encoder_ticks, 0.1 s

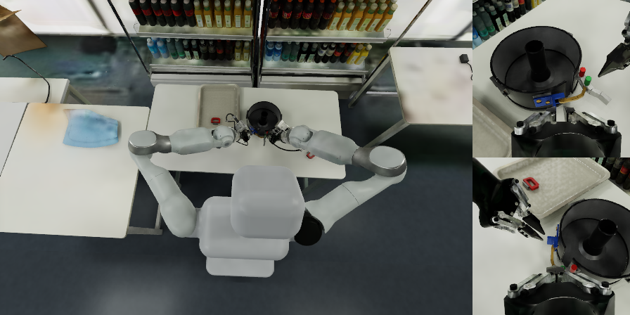R joints -125 -38 71 112 90 -24 -1, 493 -114 117, 36 44 -82, 81 -58 5, 0. L joints -25 -53 79 -105 -94 29 -20, 521 -36 85, 41 -48 -77, -79 -61 -5, 14. Camera -42 17 1303, 32 2 -95, 3 -100 -1
621,1617,2853,3321,3074,1777,2040,0,1767,1442,2943,859,978,2374,1824,14

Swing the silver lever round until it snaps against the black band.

600,1623,2854,3363,3133,1804,2135,0,1776,1436,2962,839,931,2334,1742,13
